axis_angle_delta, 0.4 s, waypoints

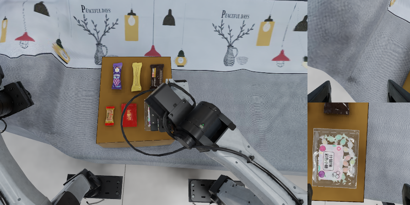R 224 -45 231, 41 6 -91, 11 -99 -2, 98. L 232 397 290, 43 26 -87, 51 -86 -1, 60. Camera 52 8 806, 34 1 -94, 4 -100 0

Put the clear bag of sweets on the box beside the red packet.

right position: 2.5 -9.2 1.2; rotation: -0.09 -0.76 -0.64 4.1; gripper: 9.8
left position: 0.0 0.0 0.0; rotation: -0.91 -0.41 0.04 0.1; gripper: 6.0
